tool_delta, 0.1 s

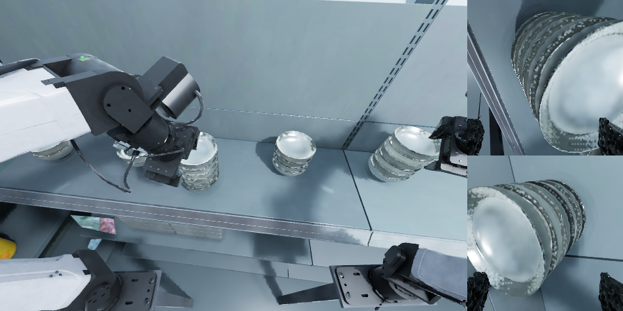R 495 334 294, 19 87 46, -30 49 -82, 80. L -106 347 262, 14 94 31, 29 -34 90, 80. Camera 527, 1 77 64, 100 -2 0

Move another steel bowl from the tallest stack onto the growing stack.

R496498520498495498501 L507502506498504500501
